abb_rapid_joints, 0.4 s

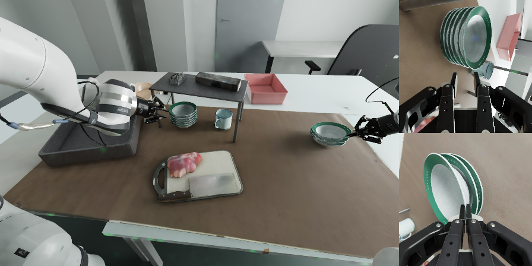R joints -15 11 -14 -121 53 132 -17, 586 -598 100, 43 40 -81, -59 -55 -59, 5. L joints -15 -3 1 -135 -94 152 26, 598 264 157, 57 -58 -58, 41 -41 81, 30. Camera -73 3 623, 75 11 -65, 12 -99 -2
T_ROB_R: MoveAbsJ [-15.1,11.1,-13.7,-121.2,53.2,131.9,-17.5], vmax, fine, tool0;
T_ROB_R: g_MoveTo 4.5;
T_ROB_L: MoveAbsJ [-14.5,-2.8,0.7,-134.8,-93.7,152.0,26.1], vmax, fine, tool0;
T_ROB_L: g_MoveTo 29.9;

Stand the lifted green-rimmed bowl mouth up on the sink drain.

T_ROB_R: MoveAbsJ [-18.9,3.5,-14.2,-126.8,68.4,121.0,-29.7], vmax, fine, tool0;
T_ROB_R: g_MoveTo 0.0;
T_ROB_L: MoveAbsJ [-16.8,-12.7,-2.0,-143.2,-87.9,150.7,21.4], vmax, fine, tool0;
T_ROB_L: g_MoveTo 29.6;
